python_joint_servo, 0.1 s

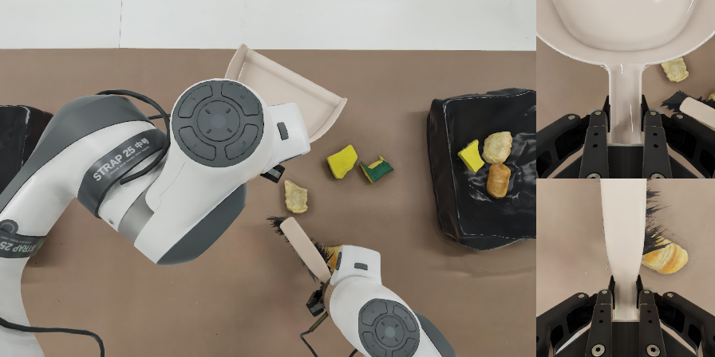R joints 37 -11 0 -141 0 129 5, 361 -131 104, -1 -1 -100, 55 -83 0, 24. L joints -6 27 -41 -75 20 101 -13, 601 44 260, 9 -3 -100, -48 -88 -2, 30. Camera 496 25 856, 12 -4 -99, -1 -100 3
right.servo_j([0.639, -0.193, -0.008, -2.453, -0.007, 2.252, 0.079])
right.gripper.move(0.024)
left.servo_j([-0.097, 0.464, -0.714, -1.301, 0.347, 1.764, -0.224])
left.gripper.move(0.030)

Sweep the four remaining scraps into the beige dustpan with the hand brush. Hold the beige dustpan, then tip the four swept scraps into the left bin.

right.servo_j([0.617, -0.151, -0.039, -2.382, -0.012, 2.232, -0.012])
right.gripper.move(0.000)
left.servo_j([0.040, 0.282, -0.761, -1.530, 0.215, 1.848, -0.127])
left.gripper.move(0.000)
